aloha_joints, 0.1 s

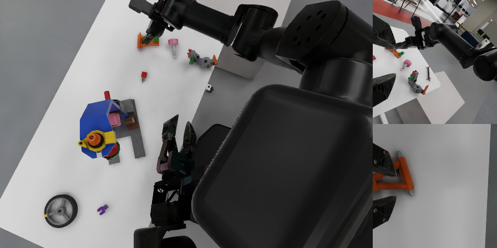R joints -24 -27 4 -60 -11 49 19, 533 -436 31, 50 2 -87, 5 -100 1, 35. L joints -17 56 -70 -148 -17 25 -16, 220 -95 314, 25 -88 -40, -78 6 -63, 43. Camera 161 16 958, 7 -16 -98, -93 -38 0
[-0.302, 0.983, -1.229, -2.579, -0.295, 0.433, -0.273, 0.44, -0.425, -0.464, 0.074, -1.055, -0.184, 0.855, 0.325, 0.37]

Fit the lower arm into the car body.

[-0.302, 0.983, -1.229, -2.579, -0.295, 0.433, -0.273, 0.44, -0.455, -0.455, 0.090, -0.988, -0.173, 0.816, 0.332, 0.36]
